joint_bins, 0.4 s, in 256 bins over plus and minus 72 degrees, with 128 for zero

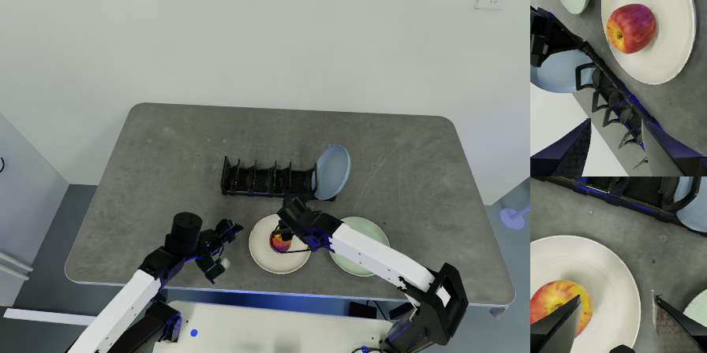R joints 52 95 74 -44 22 28, 300 -35 127, 52 7 -85, 29 -95 10, 54. L joints -23 47 35 -23 20 120, 239 142 172, 56 -60 -56, -18 57 -80, 39. Camera -92 44 959, 55 4 -84, 9 -100 1

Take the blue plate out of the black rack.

126 136 138 118 152 158 116 128 128 128 128 128 128 117
